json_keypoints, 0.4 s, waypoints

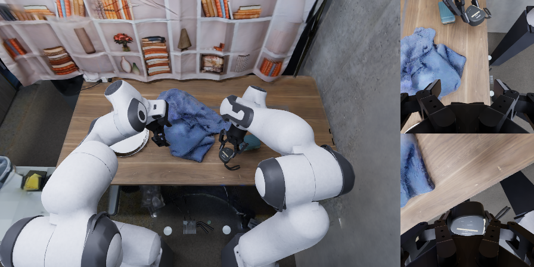R 395 -138 172, -40 30 -86, -61 -79 1, 51. L 410 120 304, -1 -44 -90, -100 1 0, 85. Camera -103 13 1193, 50 -2 -86, -2 -100 2
{"right": {"points": [443.6, -173.9, 275.9, 416.6, -110.1, 171.8, 373.5, -165.9, 172.7]}, "left": {"points": [410.7, 173.2, 411.6, 357.4, 120.3, 304.3, 462.3, 119.6, 303.9]}}

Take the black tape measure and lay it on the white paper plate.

{"right": {"points": [432.3, -125.7, 315.0, 423.5, -64.3, 211.1, 395.2, -75.7, 211.2]}, "left": {"points": [426.1, 130.8, 403.4, 373.0, 71.6, 299.4, 477.9, 70.9, 299.1]}}
